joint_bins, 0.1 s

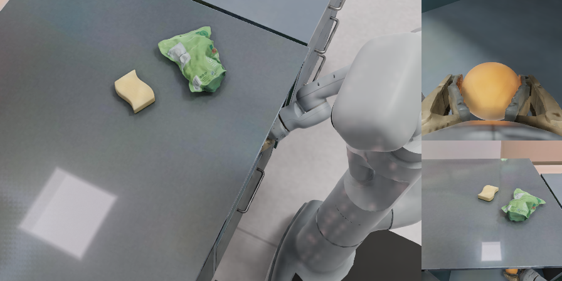R joints -57 45 60 122 98 14 -158, 374 -123 36, 60 63 -49, 72 -69 0, 63. Camera 163 523 1602, 18 -35 -92, -89 -46 0

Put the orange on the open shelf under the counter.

126 129 131 128 129 125 127 159
